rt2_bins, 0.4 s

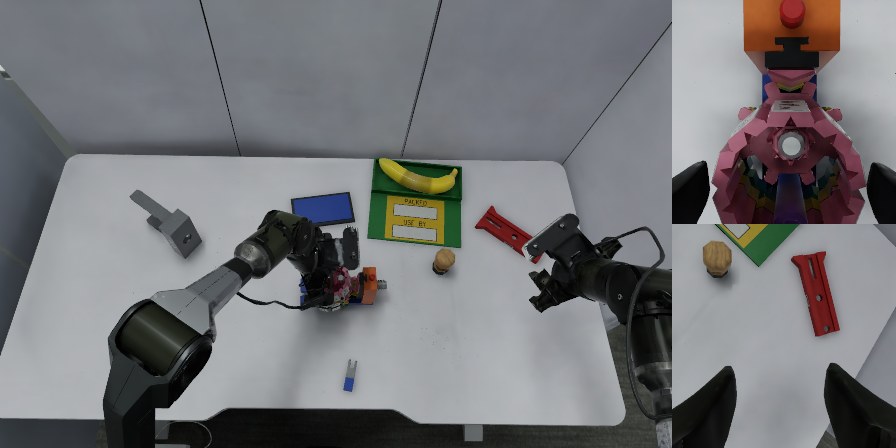R 316 -315 255, 49 3 -87, 58 -75 30, 48. L 346 36 86, 2 -28 -96, -100 -6 0, 89. Camera 17 27 952, 46 0 -89, 3 -100 2

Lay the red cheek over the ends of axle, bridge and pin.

0 187 98 74 133 159 145 106 128 147 167 128 123 136 26
